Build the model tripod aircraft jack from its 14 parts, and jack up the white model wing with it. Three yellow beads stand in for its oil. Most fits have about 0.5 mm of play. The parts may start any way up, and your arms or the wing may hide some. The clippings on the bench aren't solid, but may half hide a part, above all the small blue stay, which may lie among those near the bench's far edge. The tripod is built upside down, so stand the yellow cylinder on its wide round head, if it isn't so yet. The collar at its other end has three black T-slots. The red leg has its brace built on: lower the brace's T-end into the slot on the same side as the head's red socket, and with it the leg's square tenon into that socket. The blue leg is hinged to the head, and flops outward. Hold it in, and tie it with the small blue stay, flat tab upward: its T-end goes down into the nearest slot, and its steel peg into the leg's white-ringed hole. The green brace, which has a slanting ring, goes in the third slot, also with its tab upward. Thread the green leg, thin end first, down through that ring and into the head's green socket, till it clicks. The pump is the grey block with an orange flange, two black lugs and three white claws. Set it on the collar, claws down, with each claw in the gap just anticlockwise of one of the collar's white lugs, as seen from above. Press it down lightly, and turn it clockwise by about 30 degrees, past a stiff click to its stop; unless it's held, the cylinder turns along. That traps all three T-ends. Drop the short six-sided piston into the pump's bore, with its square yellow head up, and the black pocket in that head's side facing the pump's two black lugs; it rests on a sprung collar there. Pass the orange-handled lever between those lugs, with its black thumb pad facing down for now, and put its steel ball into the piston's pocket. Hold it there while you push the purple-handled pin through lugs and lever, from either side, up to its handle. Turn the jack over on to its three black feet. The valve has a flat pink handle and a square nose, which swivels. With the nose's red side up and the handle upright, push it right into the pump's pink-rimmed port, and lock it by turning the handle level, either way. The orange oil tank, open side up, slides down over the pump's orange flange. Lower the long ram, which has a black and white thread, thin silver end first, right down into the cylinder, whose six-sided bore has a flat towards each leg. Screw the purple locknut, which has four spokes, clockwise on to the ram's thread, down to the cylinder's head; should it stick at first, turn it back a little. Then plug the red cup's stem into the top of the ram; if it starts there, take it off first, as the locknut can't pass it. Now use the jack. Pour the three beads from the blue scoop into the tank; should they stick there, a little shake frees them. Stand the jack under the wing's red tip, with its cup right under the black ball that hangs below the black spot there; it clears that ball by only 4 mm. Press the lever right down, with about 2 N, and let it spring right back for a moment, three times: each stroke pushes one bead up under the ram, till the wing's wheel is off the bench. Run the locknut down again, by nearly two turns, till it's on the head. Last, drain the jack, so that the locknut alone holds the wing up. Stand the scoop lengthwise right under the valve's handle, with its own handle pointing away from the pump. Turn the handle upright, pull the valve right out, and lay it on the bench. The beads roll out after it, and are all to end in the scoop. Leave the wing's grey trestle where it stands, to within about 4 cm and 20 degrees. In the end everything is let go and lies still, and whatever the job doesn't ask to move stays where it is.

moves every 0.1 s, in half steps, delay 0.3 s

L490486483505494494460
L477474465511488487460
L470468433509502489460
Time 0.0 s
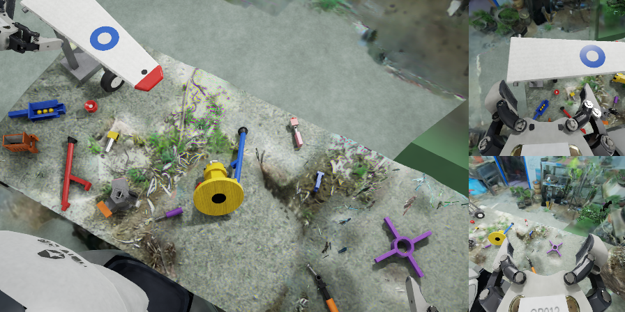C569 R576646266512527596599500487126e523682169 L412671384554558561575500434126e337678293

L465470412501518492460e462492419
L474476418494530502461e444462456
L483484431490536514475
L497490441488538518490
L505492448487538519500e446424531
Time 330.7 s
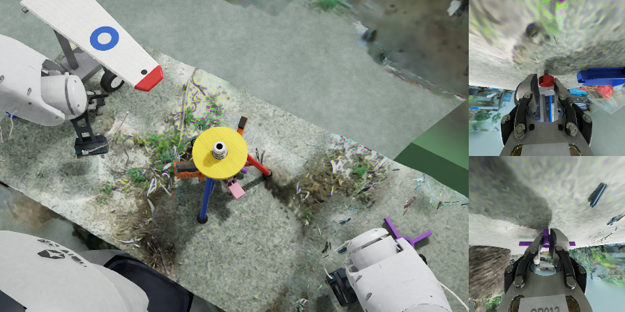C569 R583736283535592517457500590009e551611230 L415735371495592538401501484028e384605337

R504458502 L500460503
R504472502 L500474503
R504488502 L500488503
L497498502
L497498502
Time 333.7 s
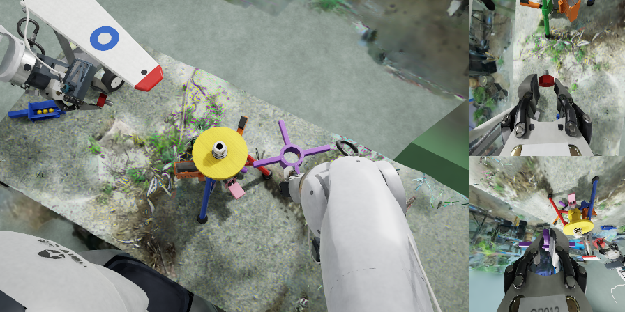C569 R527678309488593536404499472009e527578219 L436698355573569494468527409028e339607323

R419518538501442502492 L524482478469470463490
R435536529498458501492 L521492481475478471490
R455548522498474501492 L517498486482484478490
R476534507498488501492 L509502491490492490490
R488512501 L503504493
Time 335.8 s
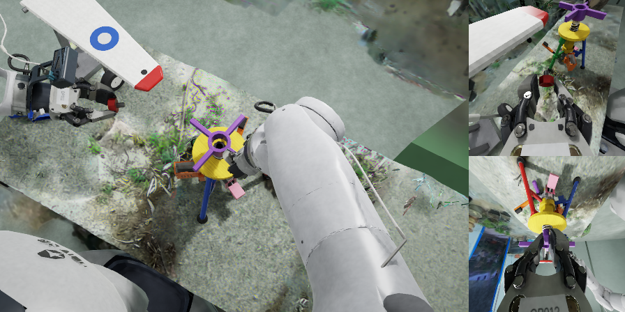C569 R503686320470592524436500423009e529585238 L444692349594534504505500400028e333616321

R500506497e490496507
R503506498
R502506499
R502506499
R502508499
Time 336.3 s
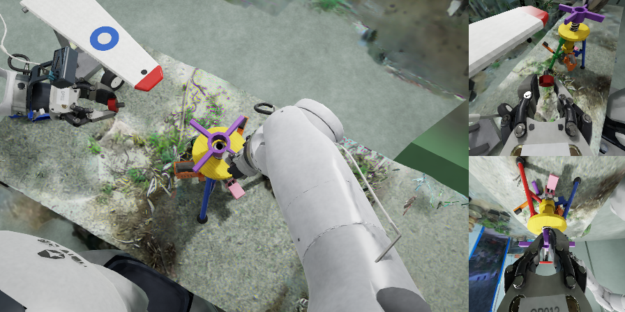C569 R502687320470592524436500423009e528585239 L444692349594534504505500400028e333616321

R502508499
R502508499
R502508499
R502510499e489496508
R502510499e489496508
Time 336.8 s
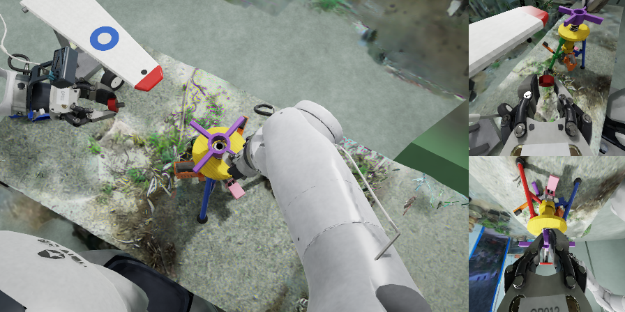C569 R502688320470592525436500423009e528585239 L444692349594534504505500400028e333616321

R502508496
R500500500
hold
R502498499
R500498497
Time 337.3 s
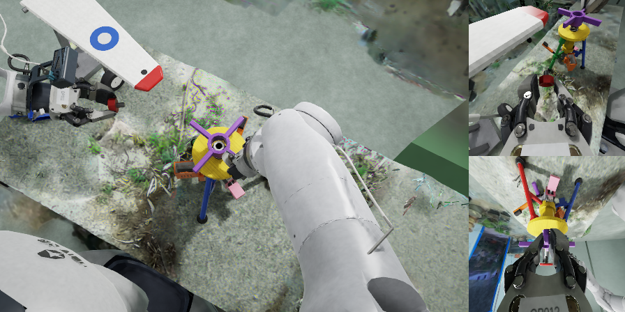C569 R502689321470592525436500423009e527585240 L444692349594534504505500400028e333616321

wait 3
R502496499
R502492499
R502490499
R501490502
R501494502
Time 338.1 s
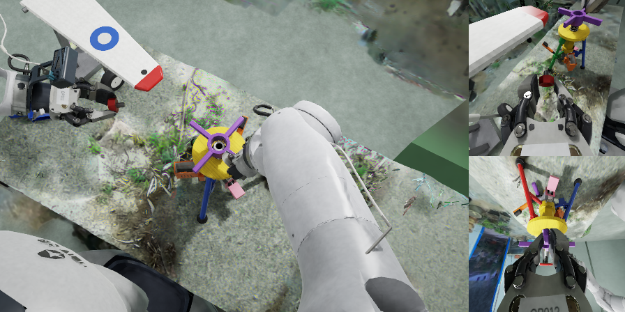C569 R502689320470592524436500423009e526584240 L444692349594534504505500400028e333616321

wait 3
R500500500
R500502500
R500504500
R500506500
R499508498
R499510498
R499510498
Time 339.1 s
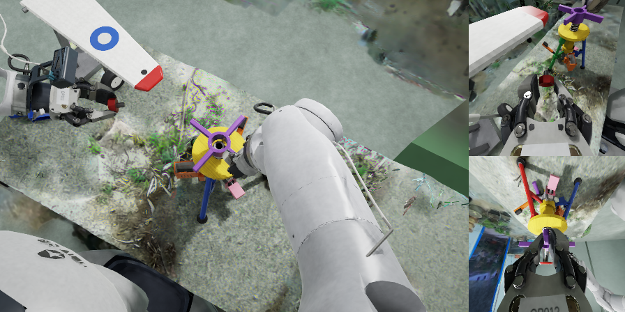C569 R503687321471592525436500423009e526584240 L444692349594534504505500400028e333616321

R499510498
R500510497
R500510497
R500510497e490496507
R500510497e489496508
